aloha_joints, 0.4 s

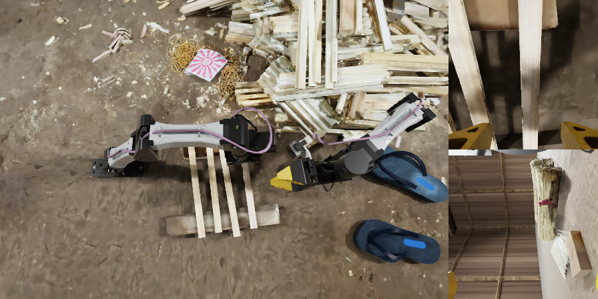R joints 127 32 32 -1 30 90, -92 -147 324, -14 99 0, 1 0 -100, 92. L joints -89 130 131 -84 -1 -97, 9 -65 149, 2 -12 -99, 14 -98 12, 47. Camera -221 -3 1031, 28 0 -96, 1 -100 0
[-1.558, 2.277, 2.294, -1.466, -0.020, -1.699, 0.50, 2.225, 0.551, 0.561, -0.011, 0.516, 1.562, 0.97]

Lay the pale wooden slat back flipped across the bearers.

[-1.567, 2.161, 2.180, -1.542, -0.034, -1.719, 0.59, 2.225, 0.551, 0.561, -0.011, 0.516, 1.562, 0.98]
